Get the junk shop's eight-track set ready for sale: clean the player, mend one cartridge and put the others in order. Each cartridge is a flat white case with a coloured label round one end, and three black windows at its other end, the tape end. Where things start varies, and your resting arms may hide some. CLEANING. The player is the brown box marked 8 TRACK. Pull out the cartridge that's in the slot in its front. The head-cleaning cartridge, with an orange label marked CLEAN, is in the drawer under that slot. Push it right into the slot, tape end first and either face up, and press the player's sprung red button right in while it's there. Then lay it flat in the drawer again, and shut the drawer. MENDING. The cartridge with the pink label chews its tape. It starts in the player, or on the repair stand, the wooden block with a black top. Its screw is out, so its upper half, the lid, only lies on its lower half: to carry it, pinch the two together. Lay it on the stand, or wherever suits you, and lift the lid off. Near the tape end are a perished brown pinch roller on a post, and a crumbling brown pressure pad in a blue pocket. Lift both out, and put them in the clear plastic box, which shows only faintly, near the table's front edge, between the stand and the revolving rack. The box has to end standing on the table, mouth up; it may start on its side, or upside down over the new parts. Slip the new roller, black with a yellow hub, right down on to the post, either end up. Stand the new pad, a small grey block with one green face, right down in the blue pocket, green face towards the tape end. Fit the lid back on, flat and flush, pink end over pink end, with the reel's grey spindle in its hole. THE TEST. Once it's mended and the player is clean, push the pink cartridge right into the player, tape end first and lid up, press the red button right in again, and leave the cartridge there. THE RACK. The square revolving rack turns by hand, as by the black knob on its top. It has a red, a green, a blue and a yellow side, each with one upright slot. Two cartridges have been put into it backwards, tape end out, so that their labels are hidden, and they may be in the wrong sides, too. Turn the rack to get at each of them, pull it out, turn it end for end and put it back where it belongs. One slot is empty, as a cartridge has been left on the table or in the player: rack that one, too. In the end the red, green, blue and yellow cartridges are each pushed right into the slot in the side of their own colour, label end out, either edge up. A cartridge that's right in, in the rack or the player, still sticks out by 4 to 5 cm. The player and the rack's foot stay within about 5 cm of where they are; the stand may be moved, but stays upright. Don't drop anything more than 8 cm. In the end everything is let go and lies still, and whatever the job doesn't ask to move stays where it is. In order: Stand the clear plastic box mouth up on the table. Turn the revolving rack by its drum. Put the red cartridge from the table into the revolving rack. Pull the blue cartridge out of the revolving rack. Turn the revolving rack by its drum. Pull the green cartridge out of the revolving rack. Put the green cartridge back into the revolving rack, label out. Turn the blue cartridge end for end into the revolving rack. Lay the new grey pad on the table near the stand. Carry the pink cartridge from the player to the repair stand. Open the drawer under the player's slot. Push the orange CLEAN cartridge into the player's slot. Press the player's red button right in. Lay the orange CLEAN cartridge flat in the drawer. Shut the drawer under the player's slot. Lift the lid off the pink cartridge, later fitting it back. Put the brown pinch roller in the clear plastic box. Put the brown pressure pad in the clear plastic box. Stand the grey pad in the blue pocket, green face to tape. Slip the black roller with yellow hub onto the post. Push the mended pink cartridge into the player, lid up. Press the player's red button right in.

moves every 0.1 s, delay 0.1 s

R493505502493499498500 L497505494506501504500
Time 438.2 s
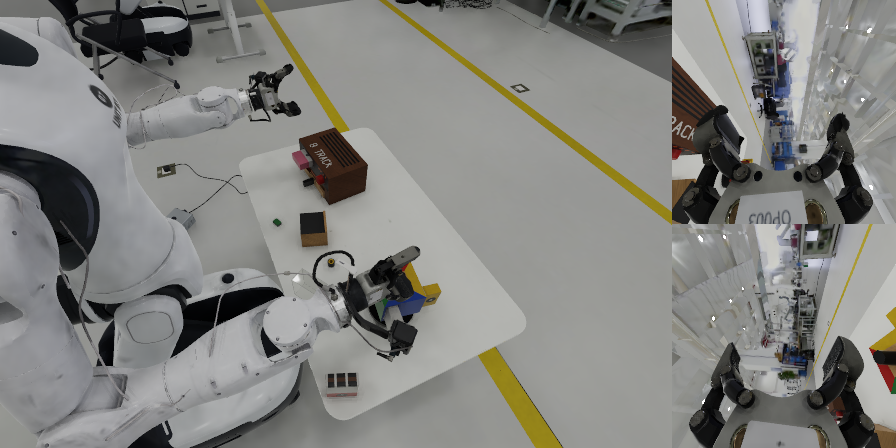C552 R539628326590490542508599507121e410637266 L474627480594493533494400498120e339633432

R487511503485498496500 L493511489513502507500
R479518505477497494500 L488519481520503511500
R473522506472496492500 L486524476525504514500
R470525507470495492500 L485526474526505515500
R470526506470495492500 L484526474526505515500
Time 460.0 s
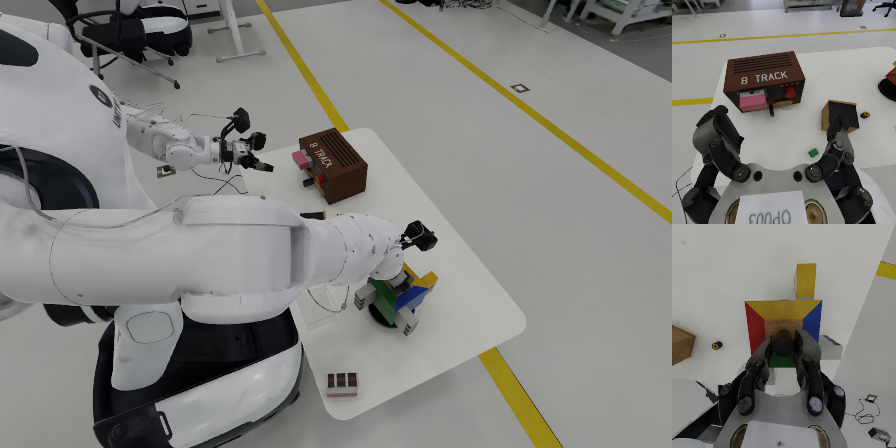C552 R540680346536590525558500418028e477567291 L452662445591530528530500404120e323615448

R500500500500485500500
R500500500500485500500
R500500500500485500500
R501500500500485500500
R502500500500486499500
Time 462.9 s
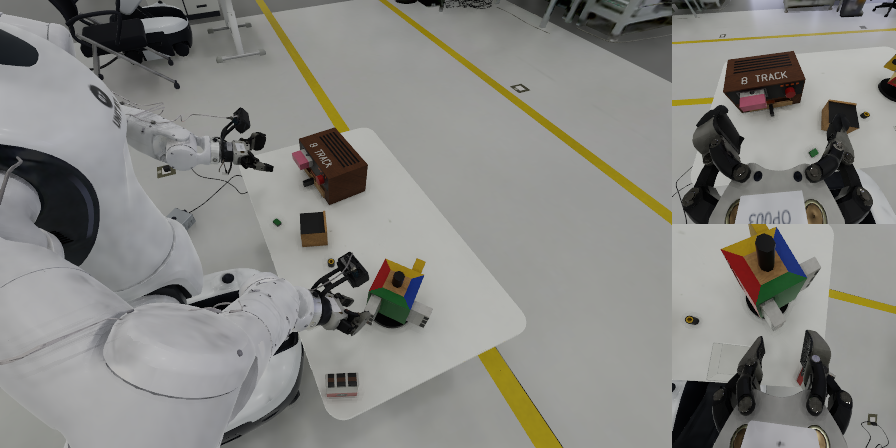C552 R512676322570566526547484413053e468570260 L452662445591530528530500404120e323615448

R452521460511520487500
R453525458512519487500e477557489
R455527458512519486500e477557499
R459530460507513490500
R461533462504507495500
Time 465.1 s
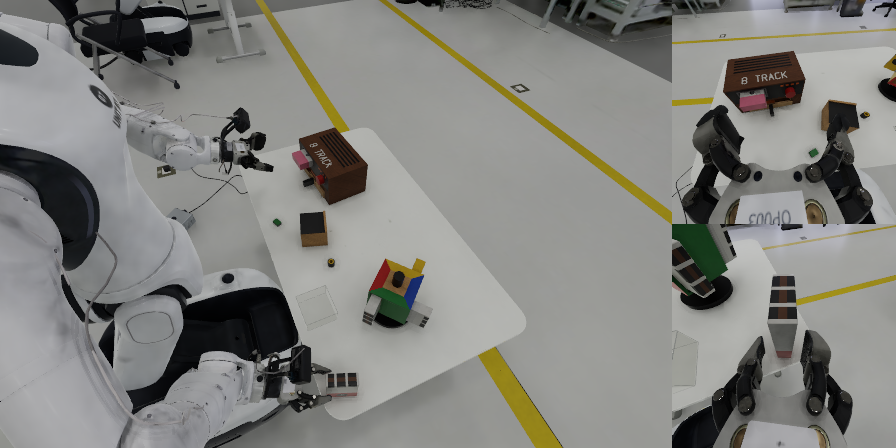C552 R498703291594534504504500400053e445612250 L452662445591530528530500404120e323615448

R507503501
R507502500
R508501501
R506501501e496502498
R504500501500500500460e495502497
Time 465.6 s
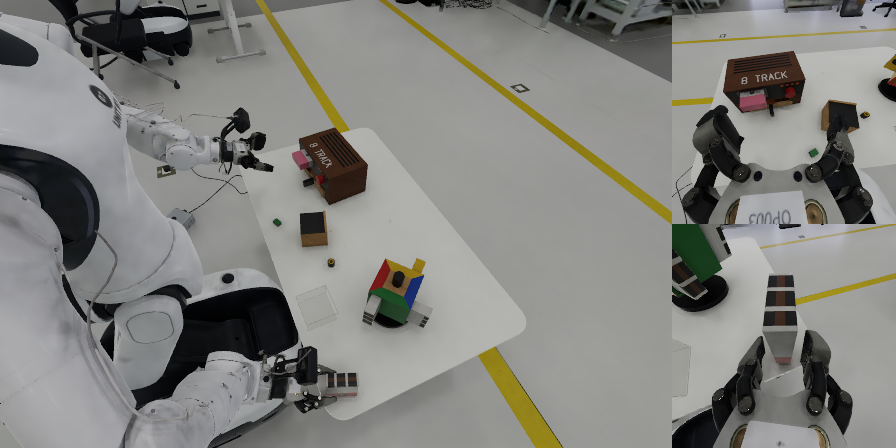C552 R501704291594535503503500400053e445612251 L452662445591530528530500404120e323615448

R500501498500500500460
R499500497499500500472
R500500498499500500484
R500500498500500500484
R500499498500500500484
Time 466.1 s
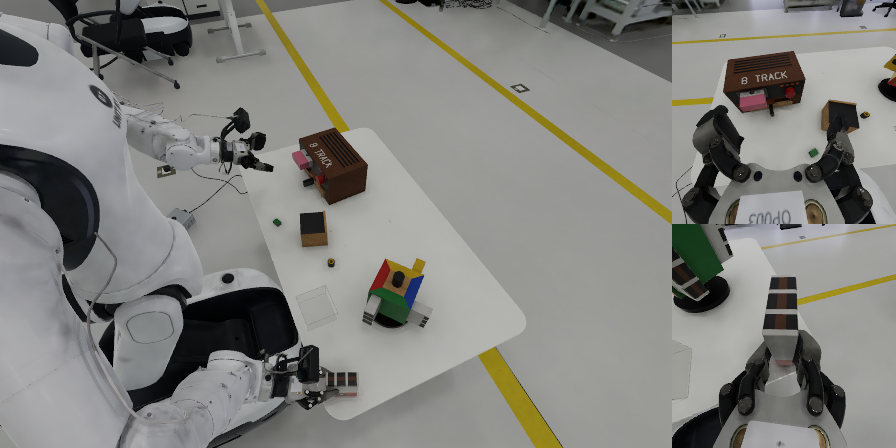C552 R502704291594535503503500400028e444613250 L452662445591530528530500404120e323615448

hold
hold
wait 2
R501489502501500504490
R501478504501500508490
R505471507502501517490
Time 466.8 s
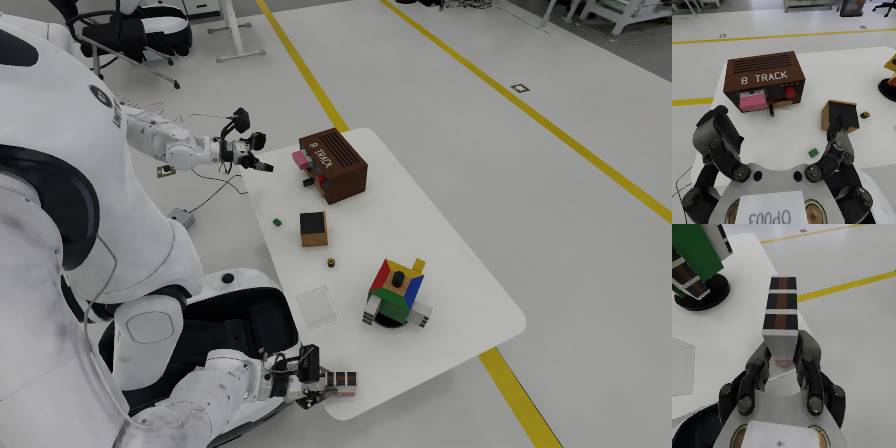C552 R501702292592539504504501400028e444609248 L452662445591530528530500404120e323615448

R506471510503501526490
R510468513504501528490
R512467513503502528490
R513471515503503528490
R514475517503503527490
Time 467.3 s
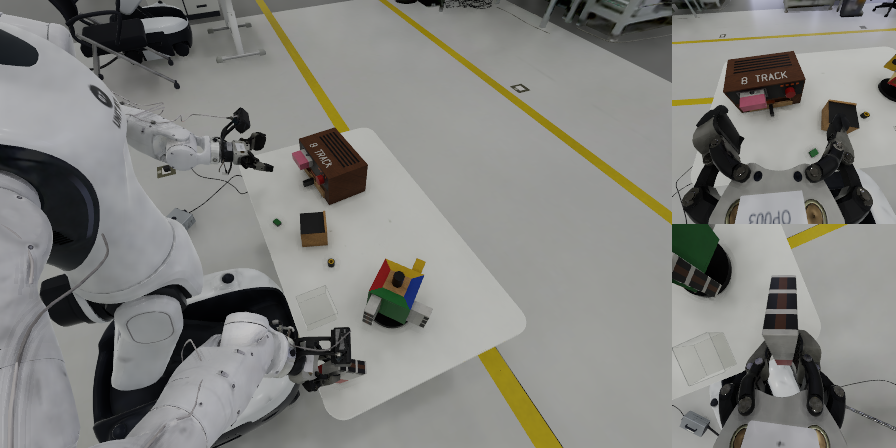C552 R500693297559581504500505400028e448589239 L452662445591530528530500404120e323615448

R513484517503503527490
R514491517502502527490
R513501517501502528490
R512508516501502528490
R509517513500502528490e539505552
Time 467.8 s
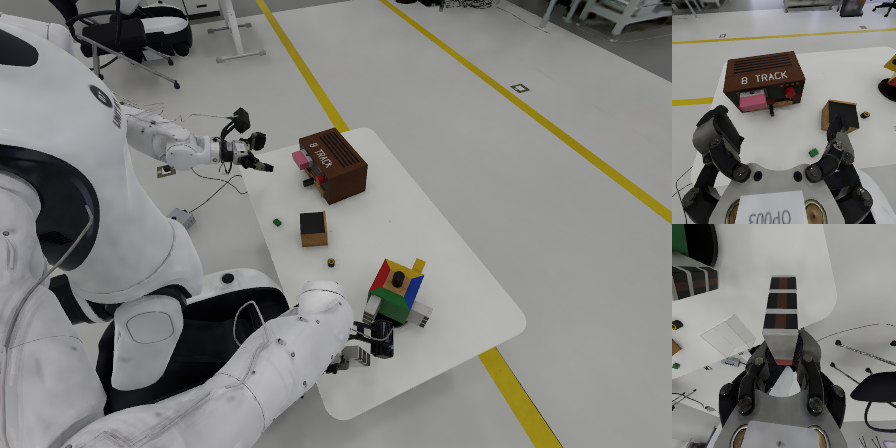C552 R501690304506600505492506400028e457586248 L452662445591530528530500404120e323615448

R507524511499502527490e537511564
R507524508498501521490
R506523507498501516490
R500523505499500509490
R499524503499500503490
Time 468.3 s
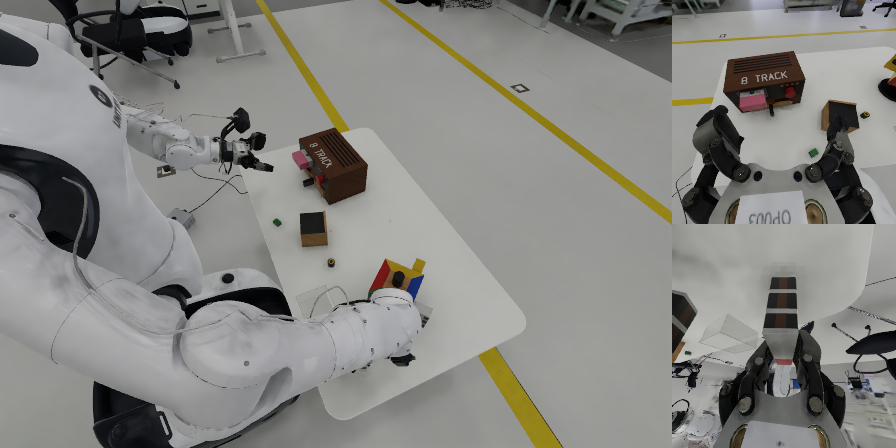C552 R504701307467594505487501401028e470593273 L452662445591530528530500404120e323615448

R497514502
R498505502
R499501503
R499501503
R499501502
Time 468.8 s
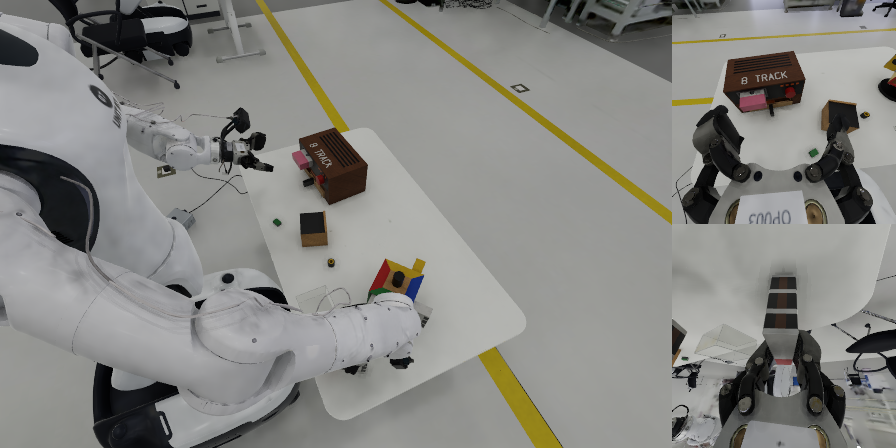C552 R503706307466594504487499401028e470597278 L452662445591530528530500404120e323615448

R499501502
R499501502
R499501502
R499501502500500500520
R499501502500500500520
R499500502501500500515
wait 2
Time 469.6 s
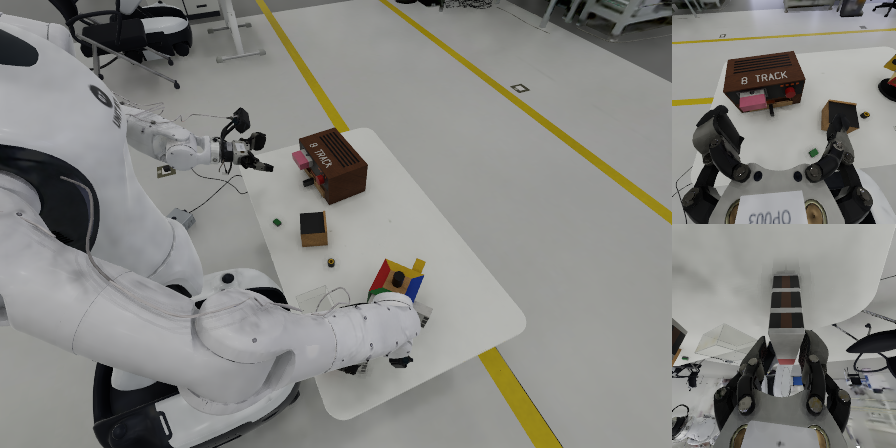C552 R503706307466594504487500401047e470597278 L452662445591530528530500404120e323615448

hold
hold
R499500500499500494500
R498499500498500487500
R496496500498499480500
R495495499498499475500
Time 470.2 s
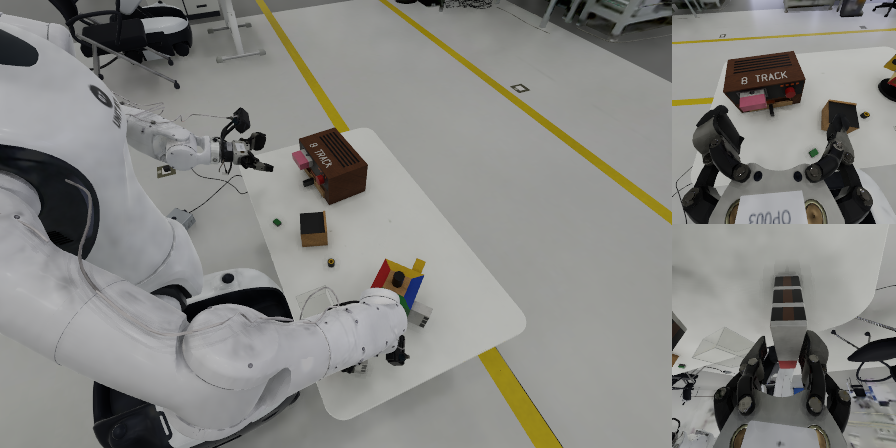C552 R503707307484599501487499401047e467595269 L452662445591530528530500404120e323615448

R491494499498499474500
R489496498497500473500
R487499499497500473500
R485502499497500474500
R484504498497500476500e488515493
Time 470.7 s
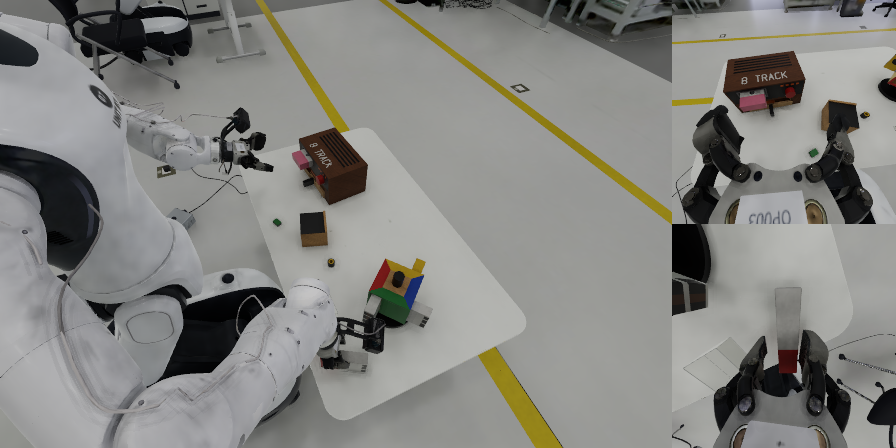C552 R503704308533594496487500401047e459595253 L452662445591530528530500404120e323615448

R483505499497499477500e491517500
R487504500497499482500
R487506503498499488500
R493504502499499494500
R495504502
